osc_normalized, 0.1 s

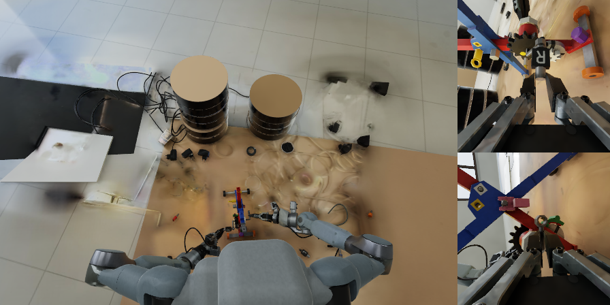R 303 -69 121, 21 90 -38, -1 -39 -92, 7. L 235 80 124, 62 -66 -43, -60 -5 -80, 14. Camera 66 52 1517, 40 -2 -92, -5 -100 0

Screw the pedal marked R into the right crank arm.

[0.000, 0.000, 0.000, 0.000, 0.000, 0.000, 1.00, 0.006, -0.003, 0.005, 0.000, -0.006, 0.006, 1.00]
